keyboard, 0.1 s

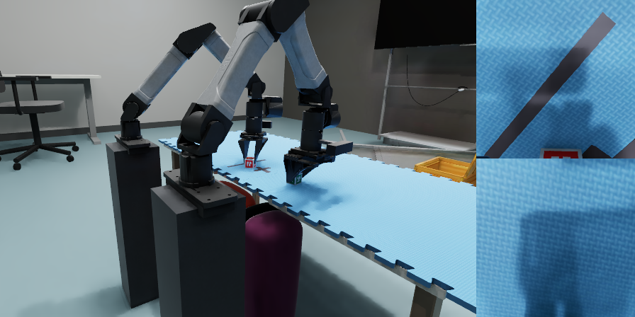R 169 280 825, -2 100 -1, -73 -3 -69, 58. L 40 272 970, -1 100 -3, 95 0 -30, 29. Camera 312, 0 27 96, 100 -1 0

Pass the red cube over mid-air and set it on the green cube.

R> r11 w1 z16 L> d1 r10 k2 e3 l4 x29
